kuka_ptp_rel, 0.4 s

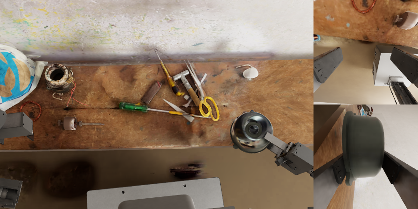R joints 82 -71 107 67 119 -75 -23, 298 -397 87, 65 76 -1, 1 0 100, 51. L joints -120 -77 111 -114 -31 137 -38, 367 423 158, -3 1 -100, 4 -100 -1, 86. Camera 76 0 1195, 33 -3 -94, -10 -100 0

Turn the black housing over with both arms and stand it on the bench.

R: PTP_REL {A1 0.55, A2 0.08, A3 -0.06, A4 -0.68, A5 0.15, A6 -0.55, A7 -0.39}
R: GRIP(9.7)
